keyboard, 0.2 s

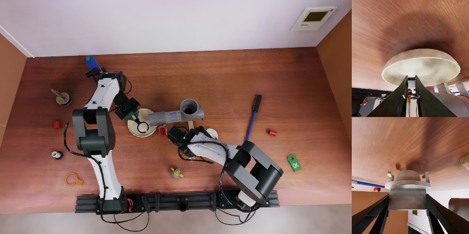R 141 846 233, 53 70 48, -67 0 74, 54. L -192 857 310, 30 90 -30, 74 -2 68, 15. Camera 903, -1 94 35, 100 1 0

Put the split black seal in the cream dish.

R> w1 i1 x11 L> x15
